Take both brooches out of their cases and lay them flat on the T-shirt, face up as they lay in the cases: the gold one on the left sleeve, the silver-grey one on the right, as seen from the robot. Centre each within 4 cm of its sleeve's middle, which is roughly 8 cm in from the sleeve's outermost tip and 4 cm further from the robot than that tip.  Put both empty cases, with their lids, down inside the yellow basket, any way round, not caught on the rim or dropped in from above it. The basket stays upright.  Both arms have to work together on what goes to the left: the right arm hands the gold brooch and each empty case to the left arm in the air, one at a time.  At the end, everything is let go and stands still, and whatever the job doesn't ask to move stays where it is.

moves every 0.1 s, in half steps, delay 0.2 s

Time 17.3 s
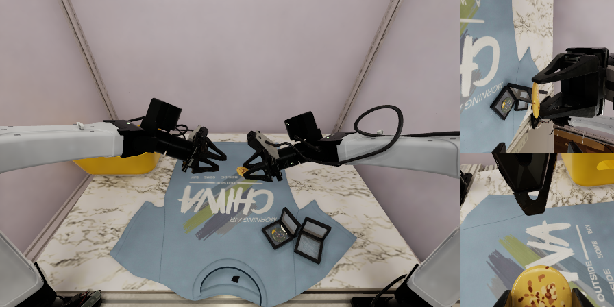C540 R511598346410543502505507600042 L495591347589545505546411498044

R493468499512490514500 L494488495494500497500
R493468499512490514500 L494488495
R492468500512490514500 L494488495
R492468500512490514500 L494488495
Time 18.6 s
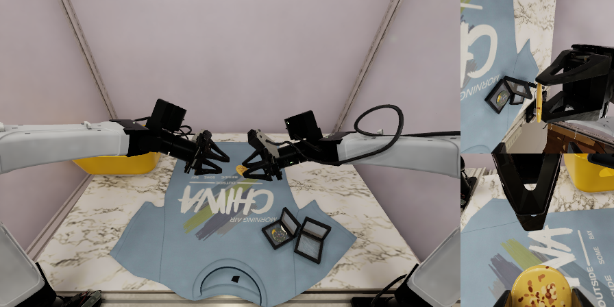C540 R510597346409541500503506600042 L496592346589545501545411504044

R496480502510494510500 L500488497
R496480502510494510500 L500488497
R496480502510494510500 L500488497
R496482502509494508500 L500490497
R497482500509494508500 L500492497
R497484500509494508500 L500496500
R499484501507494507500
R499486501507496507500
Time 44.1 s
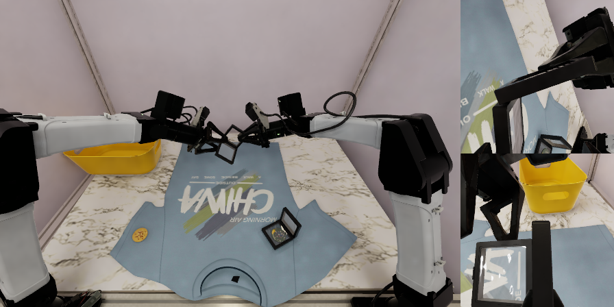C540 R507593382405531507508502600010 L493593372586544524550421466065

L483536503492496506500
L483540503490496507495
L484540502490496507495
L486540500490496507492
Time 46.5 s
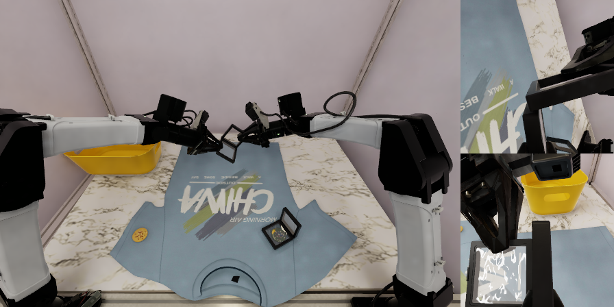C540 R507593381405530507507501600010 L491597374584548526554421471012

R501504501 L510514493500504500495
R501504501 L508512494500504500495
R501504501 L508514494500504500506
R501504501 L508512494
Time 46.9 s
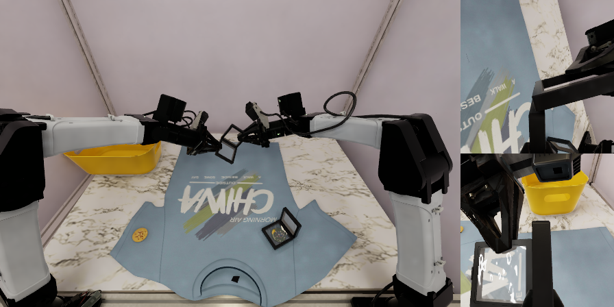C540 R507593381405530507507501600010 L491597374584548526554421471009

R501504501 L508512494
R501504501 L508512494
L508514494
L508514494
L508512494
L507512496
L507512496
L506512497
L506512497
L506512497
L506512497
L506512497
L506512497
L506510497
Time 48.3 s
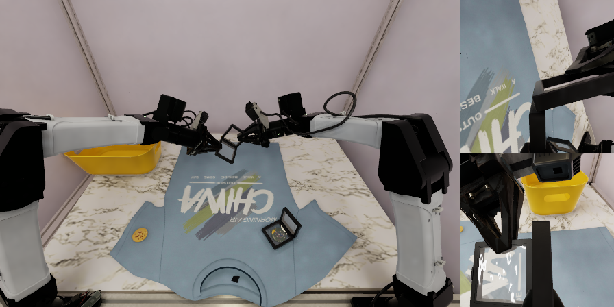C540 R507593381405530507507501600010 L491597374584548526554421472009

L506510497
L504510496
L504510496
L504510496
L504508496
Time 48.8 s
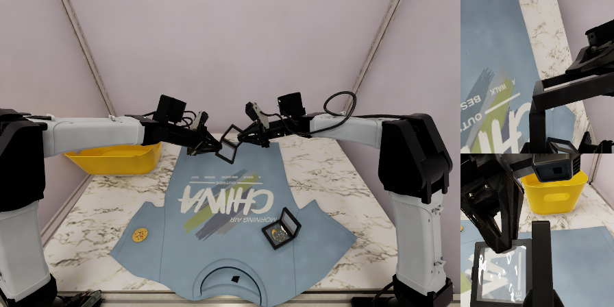C540 R507593381405530507507501600010 L491597374584548526554421471009

L504508496
L504508496
L503508497
L504508496
L504508496
L504508496
L504508496
R500500500500500500534 L503508497
R500500500500500500534 L503508497
R500498497500498503525 L503506497
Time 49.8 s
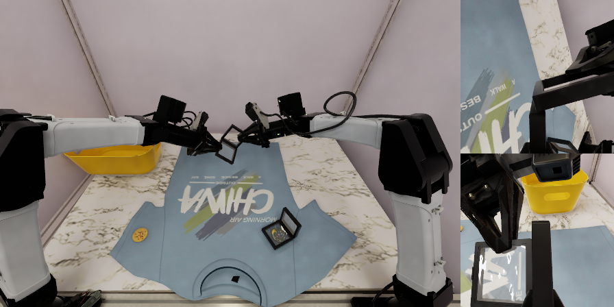C540 R507593382405531507508501600014 L491598374584548526554421471009

R497494492500494503500 L496508504
R497492489500494506500 L492508506
R497492489500492506500 L489508509
R505488489500492506500 L489508509
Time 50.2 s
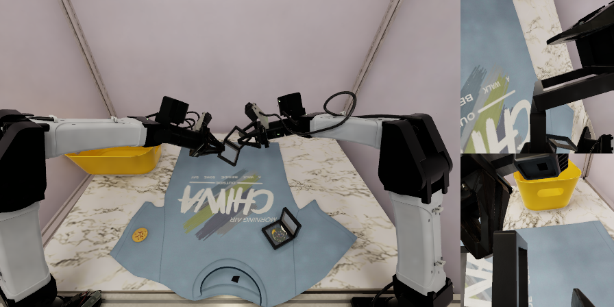C540 R508594383406533511512501599043 L494597372585547523552421468009

R515486487502492504500 L489508509
R536482479494494503516 L489508509
R551480469489496500516 L489508509
R561482453474504495511 L480502506
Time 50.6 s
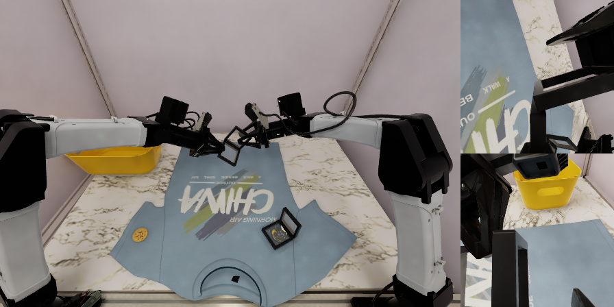C540 R508595383406533510512503599045 L494598372585547523552421468009

R560484439463510490500 L472498504
R545502416443520479500 L446486505500494506500
R534520403423530471500 L425474501503494508500
R529540393412542462500 L387454506510490512500
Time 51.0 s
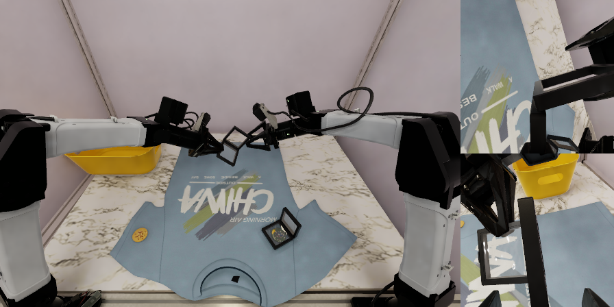C540 R516594378409540512518514597059 L492599373585548524553421469009

R523550385407548456500 L359432510518486516500
R522556380411556452500 L343424515523486522500
R526556385415562448500 L339434517523486525500
R532558387423570444500 L336460517519486532500
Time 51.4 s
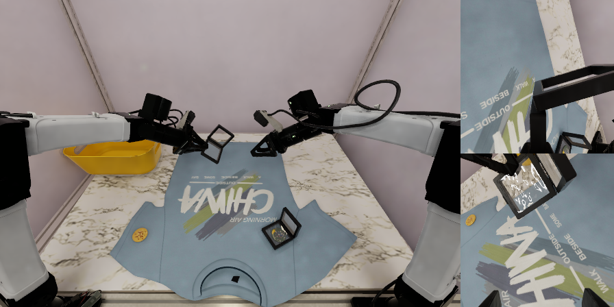C540 R520597365421560512543541581059 L476597377580552531560425471009

R535556390430576440500 L331476520517486538500
R536556394443580438500 L327478521517486540500
R538554398455584436500 L324468524518486542500
R542552402472590436500 L331464522518488542500
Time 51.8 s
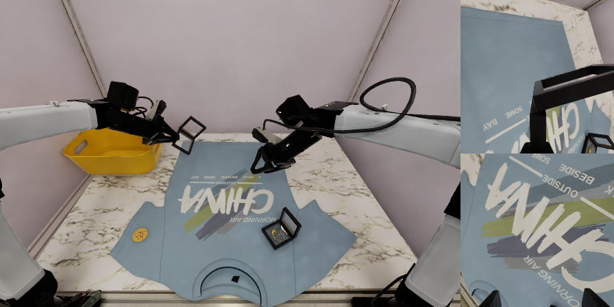C540 R523604348445583509576546547059 L451593382570558541571436471009

R545550402487594433500 L336468519516490545500
R549552404506598435500 L336480519511492546500
R552554409525598436500 L334496520504492548500
R557558416548596443500 L327516524499492548500
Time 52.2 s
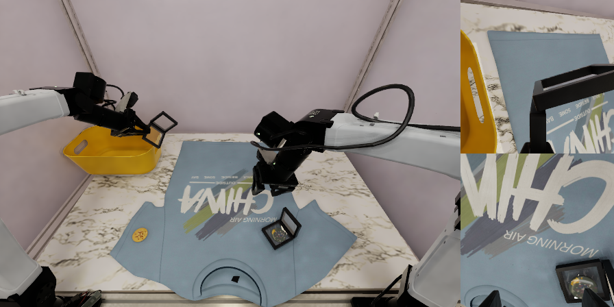C540 R525610332478597513597521510059 L424590388555565552583452472009

R557556425566590450500 L325530523490492548500
R553560446569578461500 L332532518487494549500
R553560464568564471500 L341528515486494547500
R551556493553548481500 L348534511483496544500
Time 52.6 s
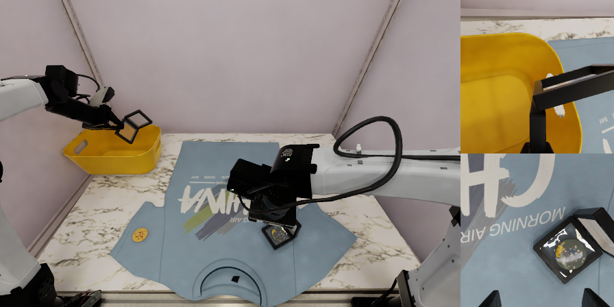C540 R527617316511593535597498475059 L398591395538573557592470476009

R547548511539534487500 L347540508480498545500
R534532516522520491500 L370564510473500540500
R522522512511512494500 L394584508469504536500
R514510505501506496500 L439610503463506531500
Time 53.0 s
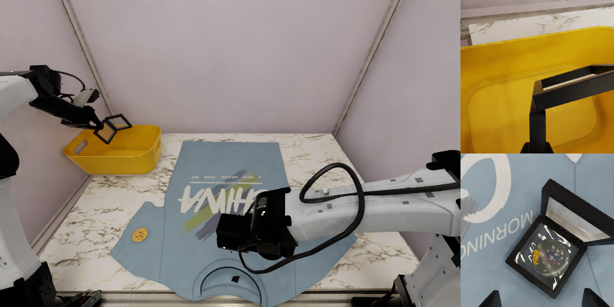C540 R532624313528580553589499454059 L374596401522581555597488479009

R514504500496504496500 L470624500460508525500
R514506497494502495500 L488614492462504520500
R514506497494502495500 L495594490468502517500
R514506497494502495500 L504562487478502512500
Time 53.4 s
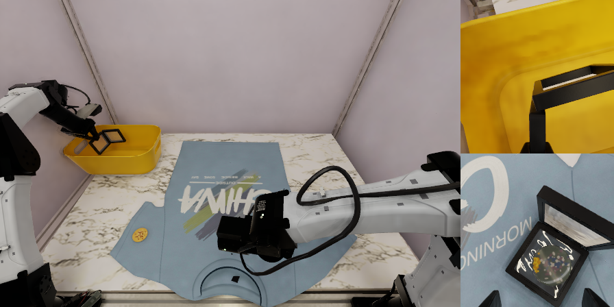C540 R533625314529579555587502451059 L363614405512590542597497477009

R516506498494502495500 L501536487486500509500
R516506498494502495500 L498510487493500507500
R514506497494502495500 L498506487495498506500
R514506497494502495500 L494494483494494503500
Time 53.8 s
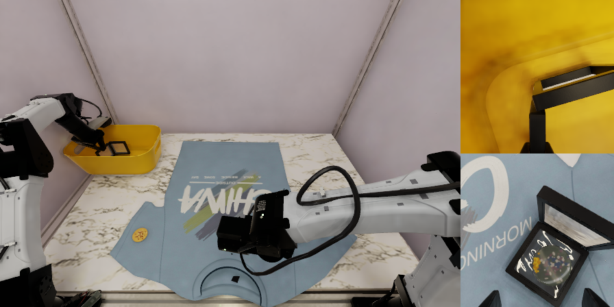C540 R533625314529579555587502451059 L364625405510594533597498475009

R514506497494502495500 L488480478496490502500
R514506497494502495500 L488480478496490502500
R514506497494502495500 L489480476494492503500
R514506497494502495500 L489480479494492503500
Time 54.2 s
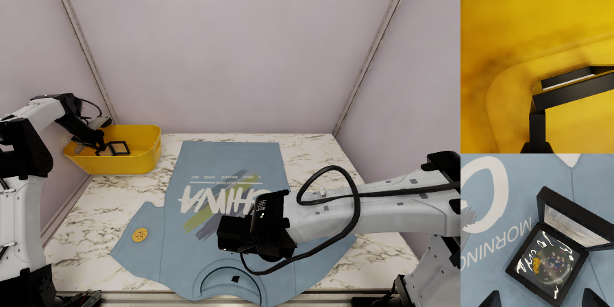C540 R533625314529579555587502451059 L364625405510594533597499475009

R513506495494502495500 L489480479494492503500
R513504495496500493500 L489480479494492503500
R510504495497500494500 L489480479494492503500
R507504496497500494500 L489480479494492503500
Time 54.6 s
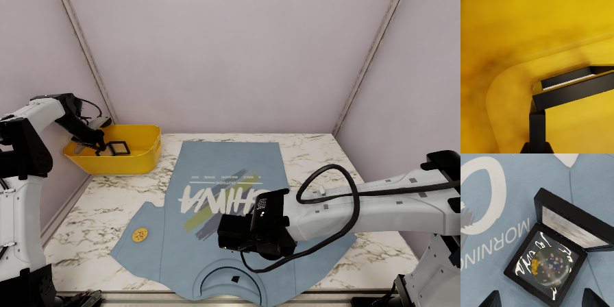C540 R533625314530579553587501450059 L364625405510594533597499475009

R507504496 L489480479493492502500
R507504496 L489482479494492503500
R506504497 L491482480496492502500
R506504497 L494482486499494501500
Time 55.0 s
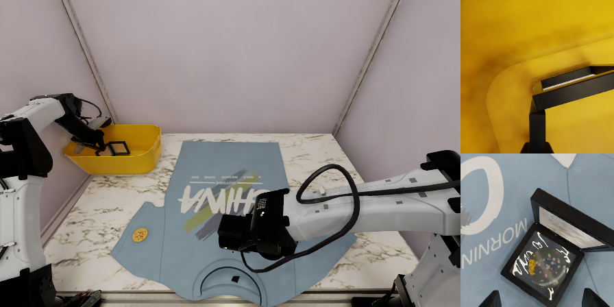C540 R534625314530579553587500450059 L364625404509594533597499476009

R506504497 L497482486
R506504497 L495482487
R506504497 L497482489
R504504498 L497482489
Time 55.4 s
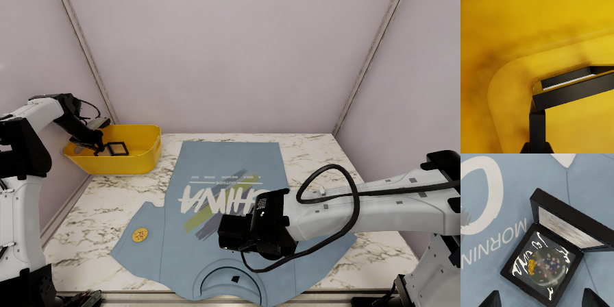C540 R534625314530579553587500450059 L363625403509594532597498478009

R503504497 L497482489
R501504499 L498482490
L497482492
L497482492
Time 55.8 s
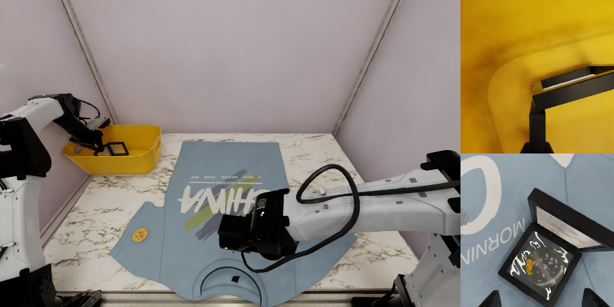C540 R534625314531579552587499450059 L363625403509594532597498478009

L497482492
L497482492
L497482492
L497482492
R504518507 L497482492499496501527
R509532514 L497482492499498501527
R515552522499500499500 L497482492499498501520
R512566531 L498480496
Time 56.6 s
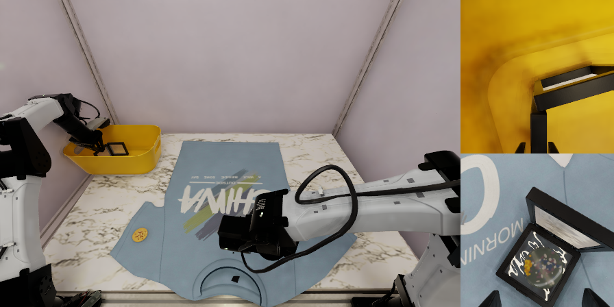C540 R535626314532579552586498450059 L363625403509595531598498478025

R502562527 L500482500
R492554520500494506500 L502482504503500500500
R481532515502494510500 L500470506507500498500
R479516511502494510500 L502460504508502497500
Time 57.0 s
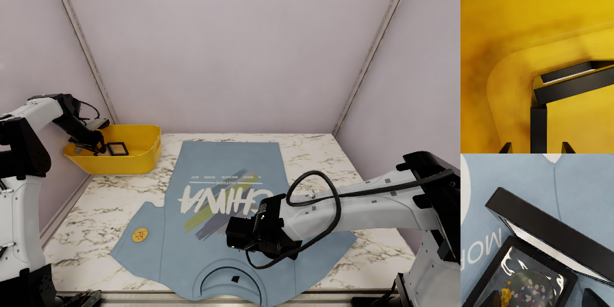C540 R540635316536579550585494448059 L363625402509595530598498479035

R480504506502496510500 L501428499513502495500
R479490505503498511500 L501394493515502495500
R480490503503498511500 L503360491520502494500
R480490503503498511500 L507336490521504495500
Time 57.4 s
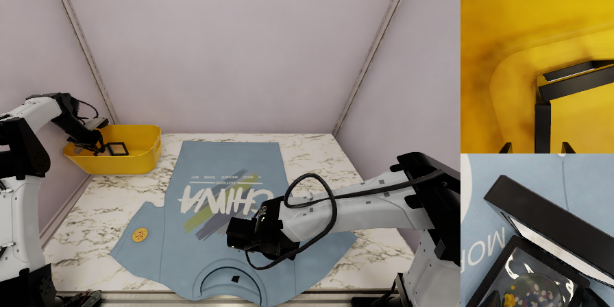C540 R539637317535579551586495449059 L362624402509595531598498479035

R480490503503498511500 L511370488518504495500
R480490503503498511500 L509426484508504494500
R480490503503498511500 L509508473488502492500
R480492503502498510500 L512526476484502493500
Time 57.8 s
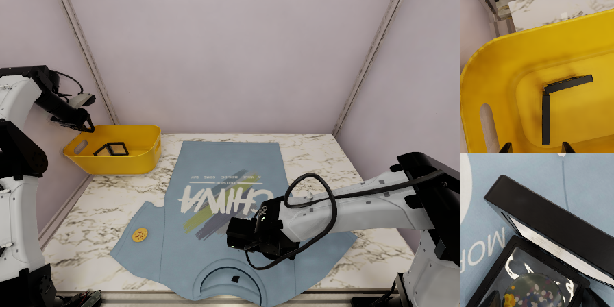C540 R539637317534579551586495449059 L361599403507589545598503480035

R483492503503498508500 L508522486490502496500
R490492502 L507518493494502497500
R493492502 L504516496
R496492502
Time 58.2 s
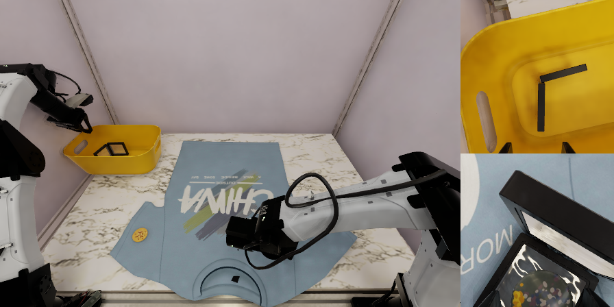C540 R538637318532580551586499449059 L362600400508591540598500480035

R496492502 L500486506
R496492502 L500486506
R496492502 L500486506
R499494501 L500486506
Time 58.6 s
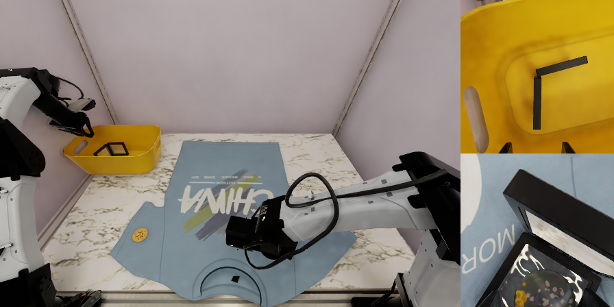C540 R537637318531580551586499449059 L362603399510592537598498480035

R499494501 L500486506
R499494501 L500486506
R499494501 L500486506
R499494501 L500486506
R499494501 L500486506
R499496501 L500486506
R499496501 L500486506
R499496501 L500486506
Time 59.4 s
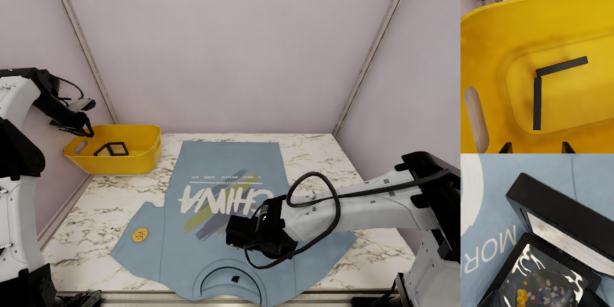C540 R537636318531580552586500449059 L362603399510592537598498480035

R499496501 L500486506
R499496501 L500486506
R499496501 L500486506
R499496501 L500486506
R499496501 L500486506
R499496501 L500486506
R503512500500502494500 L500486506
R508528497498504490500 L500486506
R508528497498504490500 L500486506
R508526497498502490500 L500486506
R507520498498504493500 L500486506
R507520498498504493500 L500486506
R504508498500504497500 L500486506
R500498500501502501500 L500486506
R500498500501502501495 L500486506
R500498500501504501495 L500486506
R500500500501504501492 L500486506
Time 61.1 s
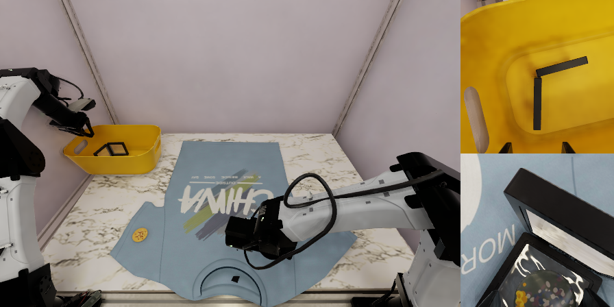C540 R537637318532580551586499449058 L362603399510592537598498480035

R500500500501504501492 L500486506
R500500500501502501492 L500486506
R500500500501504501492 L500486506
R500492500501504501492 L500486506
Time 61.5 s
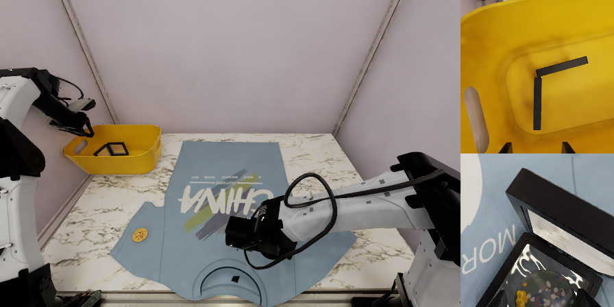C540 R537637318532580552586499449048 L362603399510592537598498480035

R500484500500504500492 L500486506
R498470496500502503492 L500486506
R497458492502502504495 L500486506
R495438482502500507495 L500486506
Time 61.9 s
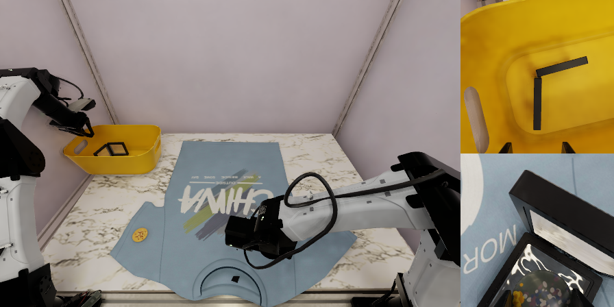C540 R537636318532580552586499449042 L362603399510592537598498480035

R491424475502500510506 L500486506
R494442478500500506500 L502486504
R502468483 L502488504
R511506488497504492500 L502488504
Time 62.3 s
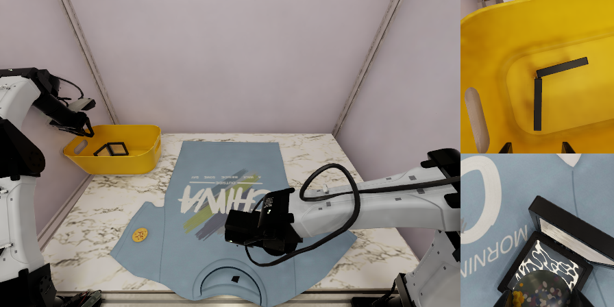C540 R535627317526580554587504451042 L362603399509592538598498480035

R515532490494504486500 L501488501
R510532490495504487500 L503492500
R508530491495504487500 L503494500
R507524493497504492500 L503496500
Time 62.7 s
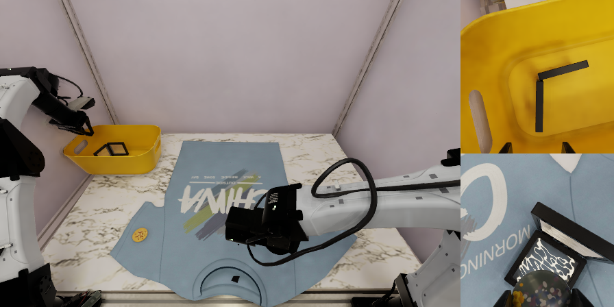C540 R535624316526580554587505451042 L362602400509592539598499480035

R505518491497504494500 L503496500
R504516493497504494500 L501496499
R505516491497504494500 L503496500
R504516493497504494500 L503496500
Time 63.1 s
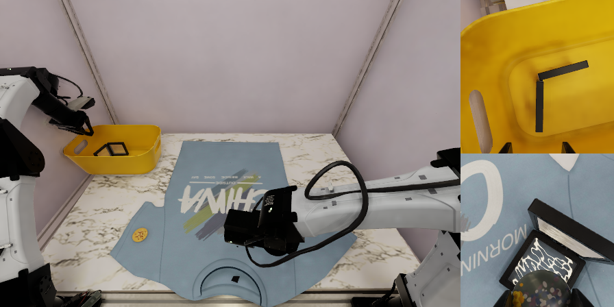C540 R535625316528580553587502451042 L362602400509592539598499480035

R504516493497504494500 L503496500
R504516493497504494500 L503496500
R504516493497504494500 L503496500
R504516493497504494500 L503496500
R504516493 L503496500
R501510493 L503496500
R498504496 L503496500
L503496500
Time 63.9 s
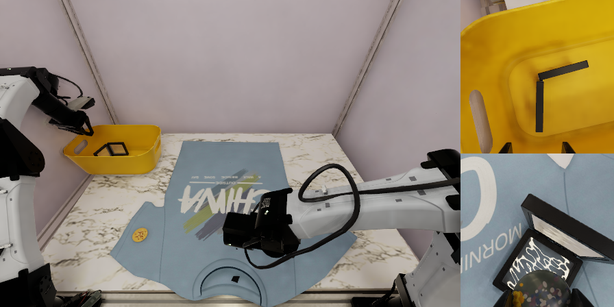C540 R536627315531580552586500449042 L362602400509592539598499480035

L503496500
L503496500
L503496500
R500492500 L503496500
R500482500 L503496500
R503454500499498501500 L503496500
R506432500 L504496498
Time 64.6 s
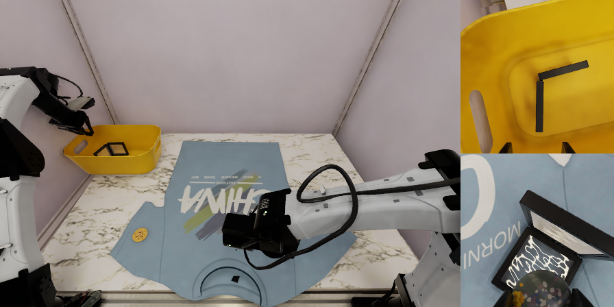C540 R536627315531580552586500449042 L362602400509592539598499480035

R519412504489490503500 L503496500
R531398507482482505500 L503496500
R564408516472464509500 L504496498
R590424527468448511500 L504496498
